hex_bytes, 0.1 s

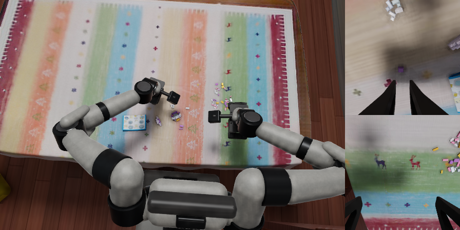R 237 1086 294, 0 100 0, 6 0 100, 89. L -77 1180 437, -1 100 -1, -36 -1 -93, 17. Camera 1221, 0 96 29, 100 0 0

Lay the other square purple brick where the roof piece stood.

8008008008008008000217FD7FD815800800800CD8
